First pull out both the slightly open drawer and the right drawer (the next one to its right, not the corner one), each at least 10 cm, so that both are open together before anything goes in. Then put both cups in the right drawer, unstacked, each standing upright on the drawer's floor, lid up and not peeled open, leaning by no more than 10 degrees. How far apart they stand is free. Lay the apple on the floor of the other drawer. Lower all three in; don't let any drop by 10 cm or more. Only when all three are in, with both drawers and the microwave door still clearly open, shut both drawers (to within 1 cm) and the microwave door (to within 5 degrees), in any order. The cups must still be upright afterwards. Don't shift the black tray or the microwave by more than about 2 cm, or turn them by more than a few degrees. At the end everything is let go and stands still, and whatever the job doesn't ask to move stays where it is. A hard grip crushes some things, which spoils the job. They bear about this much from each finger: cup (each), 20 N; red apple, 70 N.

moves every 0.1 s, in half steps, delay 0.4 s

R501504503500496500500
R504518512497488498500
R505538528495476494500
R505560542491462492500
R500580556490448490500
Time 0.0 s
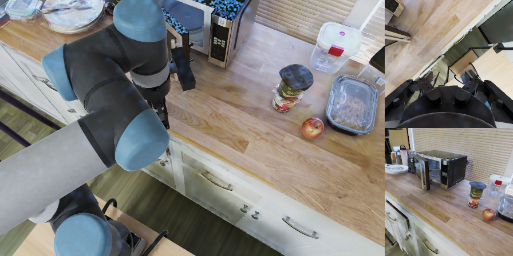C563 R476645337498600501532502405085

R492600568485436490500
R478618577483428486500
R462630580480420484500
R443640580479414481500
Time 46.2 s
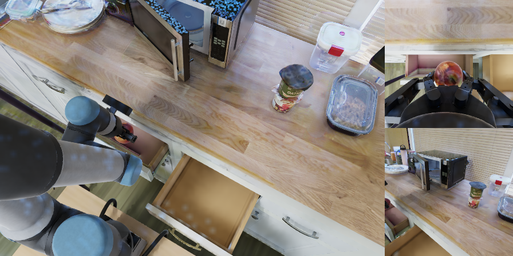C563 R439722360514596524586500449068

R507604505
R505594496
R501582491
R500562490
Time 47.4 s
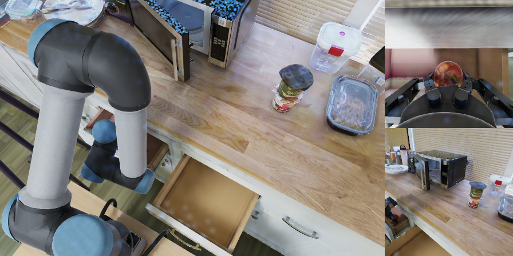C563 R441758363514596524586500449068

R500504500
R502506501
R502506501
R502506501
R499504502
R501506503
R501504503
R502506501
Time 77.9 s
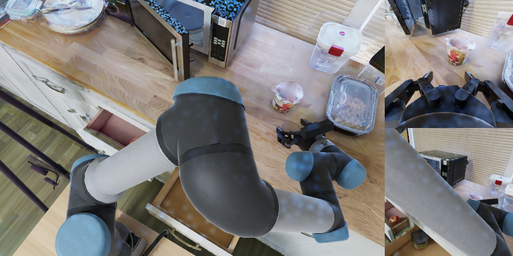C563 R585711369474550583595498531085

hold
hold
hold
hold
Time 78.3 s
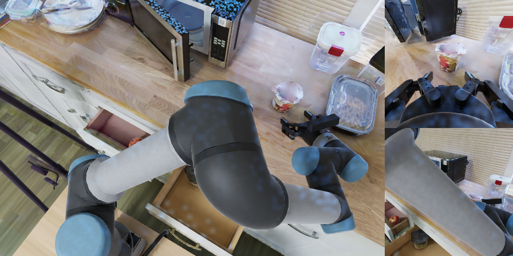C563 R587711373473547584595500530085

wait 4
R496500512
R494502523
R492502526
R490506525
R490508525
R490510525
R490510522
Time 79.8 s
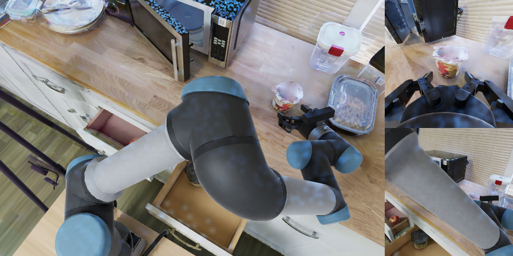C563 R585711381473547584595499530085

R494510513
R493510514
R494510513
R495508511
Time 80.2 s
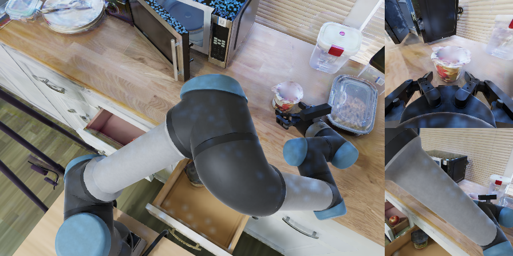C563 R584712384473547584595499530085

R496508509
R497506508
R497506508
R497506508
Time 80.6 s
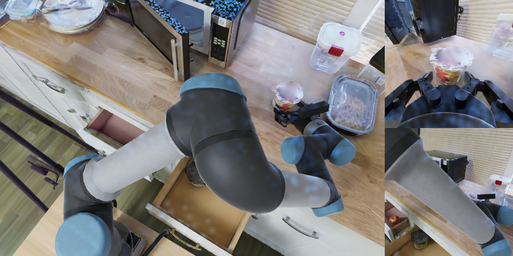C563 R583713386473547584595499530085

R497506508
R498506506
R497506505
R499506504
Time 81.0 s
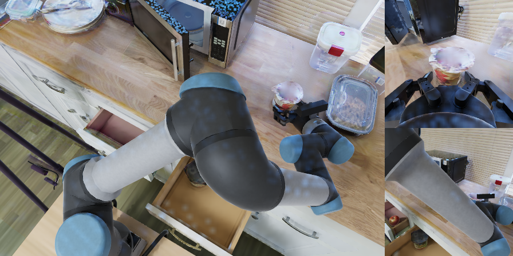C563 R583713388473547584595500530085

R498506506
R498506506
R497506505
R497506505
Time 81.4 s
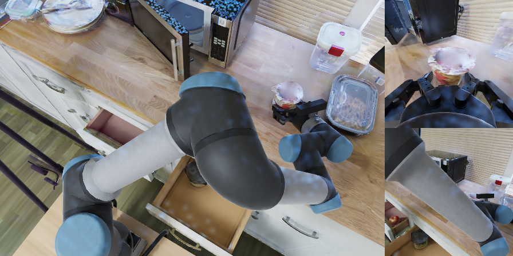C563 R582713389473547584595500530085

R497506505
R497506505
R497506505
R498508503
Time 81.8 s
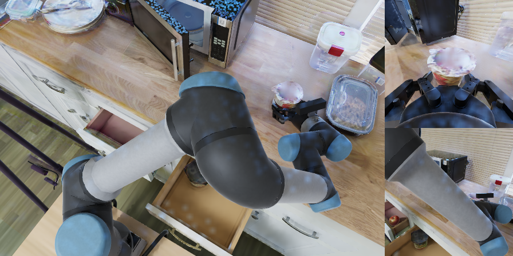C563 R582714390473547584595499530085

R498506503500500500492
R499506502500500500492
R500504500500500500493
R498504499
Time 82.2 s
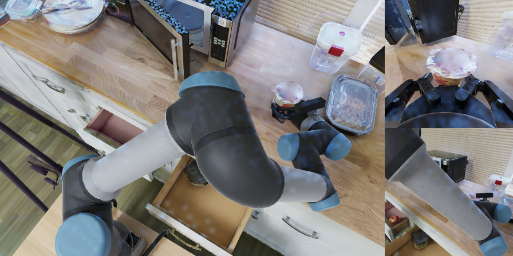C563 R582714391473547584595500530085

R498504499
hold
hold
hold
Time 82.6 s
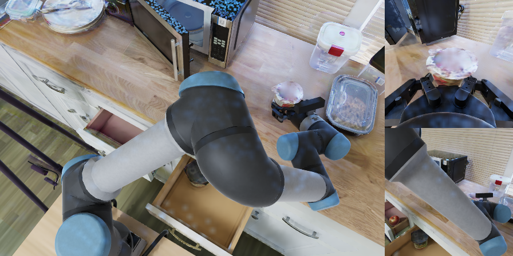C563 R581714391473547584595499530077

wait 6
R500488500
R500476500
R500472500
R501470498
R503466499
R503464499
R502464501
R502462501
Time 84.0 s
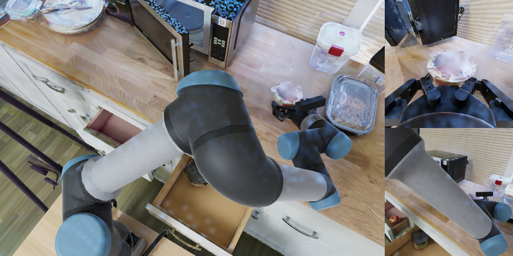C563 R581712391473547584595500530077

R502464501
R502474501
R502484501
R502488501
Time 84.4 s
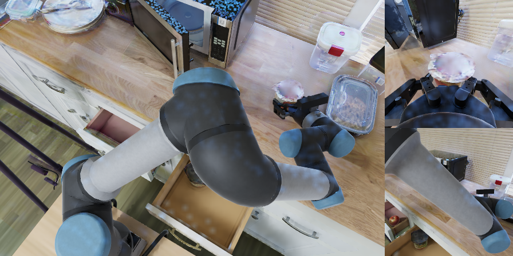C563 R581707391473547584595500530077

R502488501
R502492501
R502496501
hold
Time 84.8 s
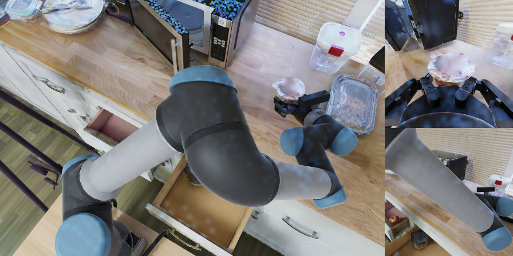C563 R581704391473547584595500530077

hold
R497500491498498499500
R485506465491494496500
R467512428482486490500
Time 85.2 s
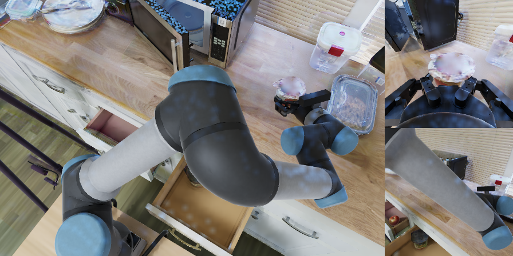C563 R582704391473547584595500530077

R443516393476478486500
R419516367473470486500
R399510355472462488500
R387504354477458491500
R388496367482458495500
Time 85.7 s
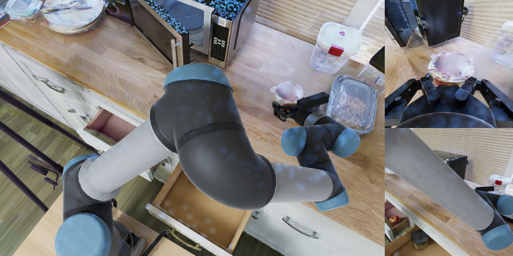C563 R576705380470555578593498537077

R404494390488466499500
R433494427493476500500
R468498466497490501500
R490502490
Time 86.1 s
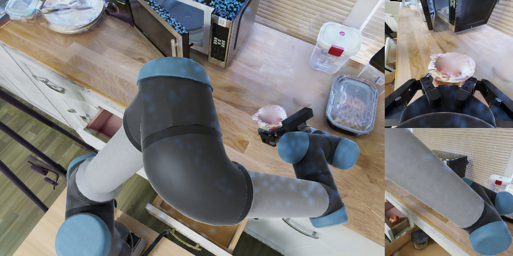C563 R558706355457568559581500559077

R498504499
R499504497
R499502497
hold
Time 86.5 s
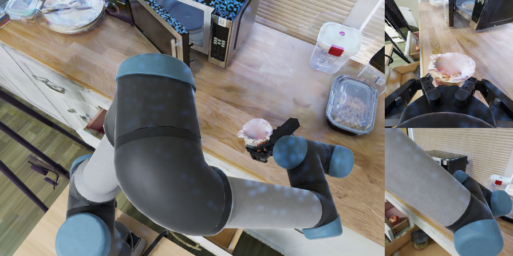C563 R550705346451570552574502567077

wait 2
R490502490500496500500
R468498468499488502500
R434488437496476502500
R399478406497464505500
R371466384497454508500
R352456373501448513500
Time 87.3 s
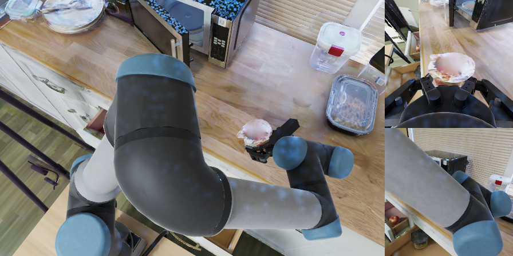C563 R548705344450570551573502568077

R341446371506444516500
R341440375511444520500
R351438385517446521500
R370440403517454521500
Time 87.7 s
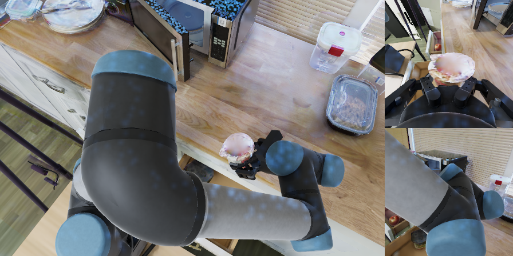C563 R527700325435568535553507585077

R399452428516464519500
R436468456509478511500
R472486481504490505500
R492496494
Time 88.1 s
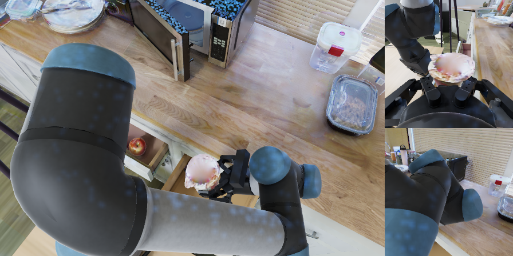C563 R500689304419556515521503598077

hold
hold
hold
R504510501
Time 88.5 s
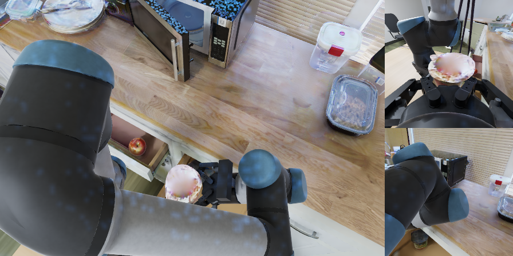C563 R492685299415551509511500599077

R519538501501502498500
R538582502
R551626504501504496500
R553660507499504497500
R548684509499506494500
R538696509498506496500
R523696509499506494500
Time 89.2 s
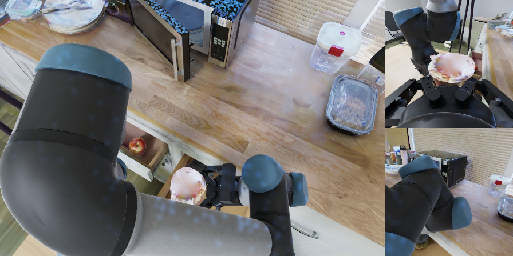C563 R497697299415552511512500599077

R508684510499506497500
R496660509499504497500
R490626508499504497500
R491580506
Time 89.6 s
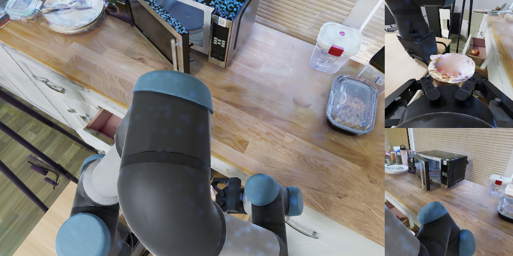C563 R505731300418555513516500599077

R495536504
R499510502
hold
hold
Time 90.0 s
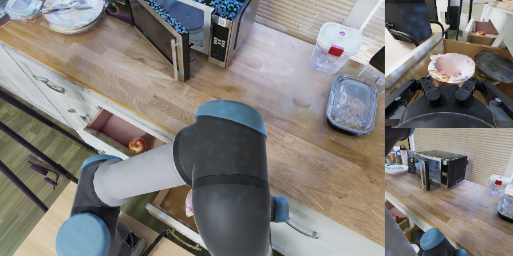C563 R504755302419557515518500598077

hold
R500504500
R500506500
R500506500
R502506501
R502506501
R502506501
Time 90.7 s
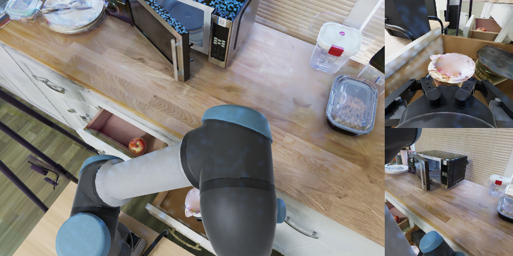C563 R503757302419557515518500598077

R500506500
R500508500
R500508500
R500508500
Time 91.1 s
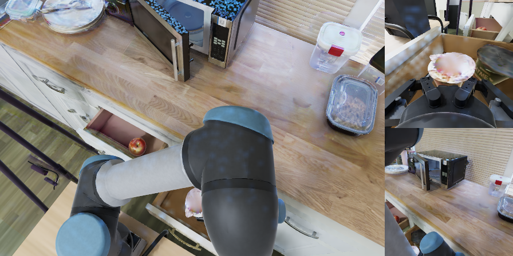C563 R503757302419557515518500598077

R500504500
hold
hold
hold
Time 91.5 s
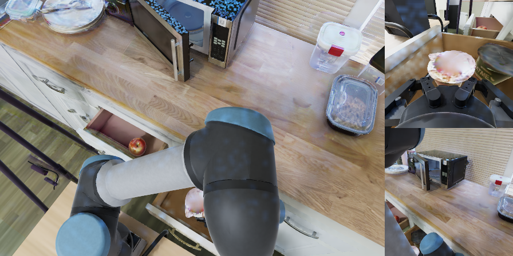C563 R503758302419557515518500598077

R502500501500500500508
R502500501500500500508
R500500500500500500507
hold
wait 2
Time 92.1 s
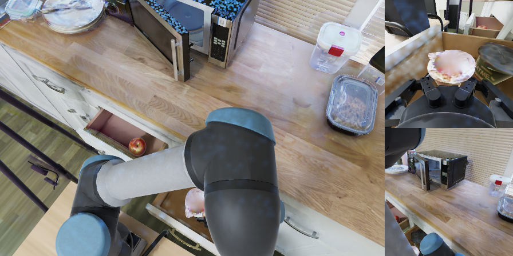C563 R504759302419557515518500598085

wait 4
R508494498
R519486496
R522486496
R525484495
R525484495
R525484495
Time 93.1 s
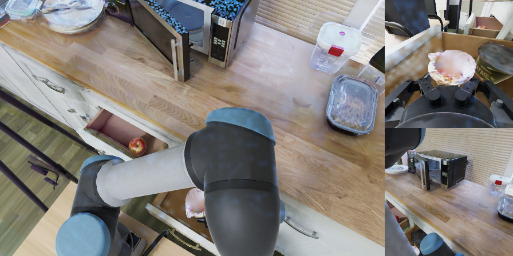C563 R504758302419557515518500598085

R526484494
R529482493
R528482495
R527482497
